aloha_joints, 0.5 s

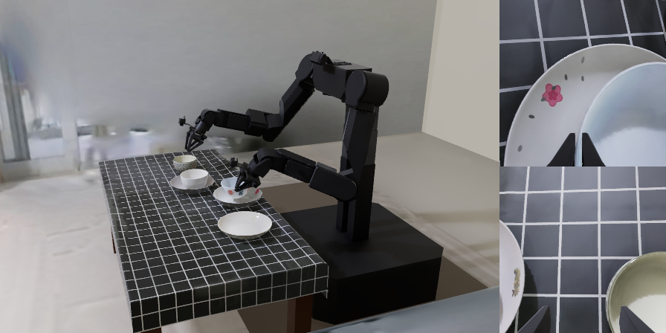R joints -23 31 4 -83 -35 -1 69, 530 -376 132, 59 6 -81, 0 -100 -8, 42. L joints 12 -4 -30 100 18 25 -67, 437 33 82, 56 -31 -77, -17 -95 26, 4. Camera 996 1682 808, -33 -88 -34, -94 35 0
[0.217, -0.065, -0.518, 1.748, 0.316, 0.439, -1.173, 0.04, -0.410, 0.536, 0.071, -1.452, -0.618, -0.015, 1.212, 0.42]

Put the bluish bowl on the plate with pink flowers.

[0.202, -0.064, -0.517, 1.734, 0.320, 0.439, -1.170, 0.00, -0.410, 0.536, 0.071, -1.452, -0.618, -0.015, 1.212, 0.42]
